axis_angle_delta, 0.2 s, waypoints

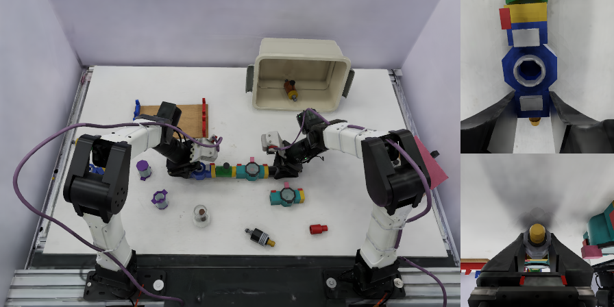R 326 -103 24, -4 71 -70, -100 -5 1, 32. L 324 161 32, 1 -52 -86, -100 0 -1, 30. Camera -184 49 954, 52 -1 -85, -1 -100 1

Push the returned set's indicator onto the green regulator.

right position: 0.0 -0.2 -0.2; rotation: -0.90 0.44 0.09 0.9; gripper: 5.3
left position: -0.3 0.3 -0.4; rotation: 0.75 0.63 0.20 1.5; gripper: 0.0
